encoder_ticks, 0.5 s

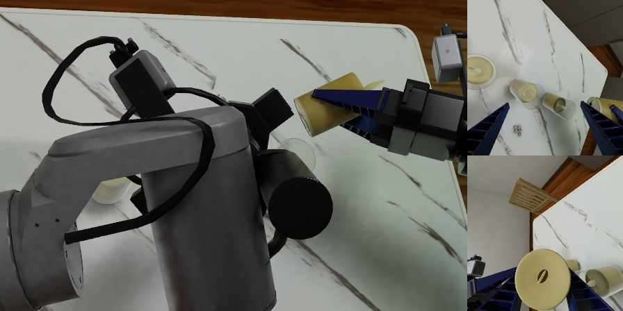R joints -10 -38 5 -100 -93 56 -80, 404 -127 175, 48 77 -42, 1 -48 -87, 48. L joints -43 39 -54 -128 26 82 -27, 358 9 165, 50 -29 -81, 45 -72 53, 103. Camera 151 199 716, 31 -34 -89, -11 -94 32
1939,1613,2102,910,985,2686,1139,48,1554,2492,1438,595,2344,2983,1741,103

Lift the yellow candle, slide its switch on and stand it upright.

1977,1556,2119,791,1213,2657,1186,3,1512,2390,1219,650,2144,3093,1794,103
